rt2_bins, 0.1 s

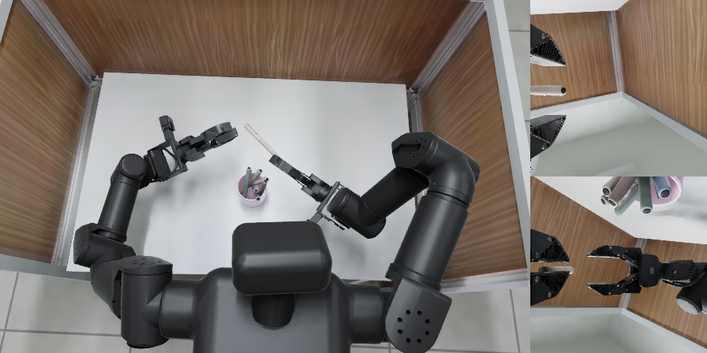R 394 1 228, 57 82 -5, -20 20 96, 12. L 486 126 223, 40 -88 25, -18 19 97, 59. Camera 8 14 1267, 31 1 -95, 4 -100 0

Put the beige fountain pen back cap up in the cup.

0 128 128 128 128 128 128 255 128 125 128 128 128 128 127
